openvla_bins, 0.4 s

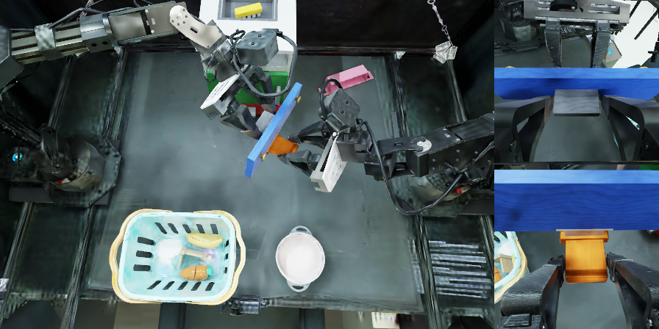R 78 -31 559, -78 -12 61, 47 -76 45, 40. L 33 -76 535, 63 67 39, -47 73 -50, 50. Camera 777, -1 -34 -94

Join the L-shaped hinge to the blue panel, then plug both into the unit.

127 126 124 128 128 128 0 128 128 128 128 128 128 30
